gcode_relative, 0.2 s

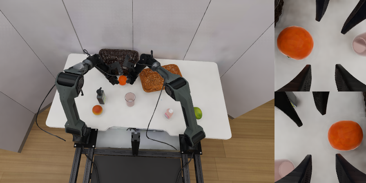R 366 73 119, -11 50 -86, 98 -7 -16, 32. L 352 147 120, -2 -46 -89, -89 -40 22, 32. Camera -189 -10 1021, 46 2 -89, 6 -100 1

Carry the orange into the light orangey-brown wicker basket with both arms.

T1 G91 G1 X3.0 Y-1.7 Z-1.1 A1.1 B-0.9 C-1.3 S30.8
T2 G91 G1 X2.6 Y0.8 Z-1.2 A1.2 B-1.8 C-1.5 S30.6
